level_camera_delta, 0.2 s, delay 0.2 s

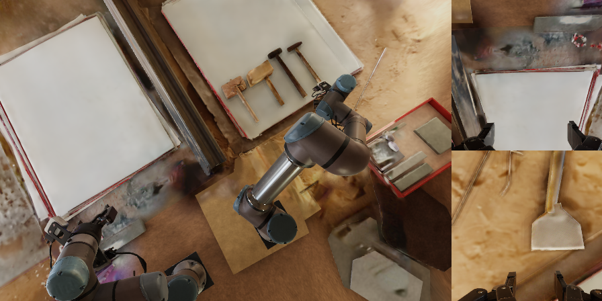R 493 1360 467, 2 100 -1, -100 2 2, 48. L -407 890 -40, -25 88 41, -86 -1 -52, 87. Camera 1408, 0 98 18, 100 0 0

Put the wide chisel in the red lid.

R468503384495515498501 L500500500500500500501
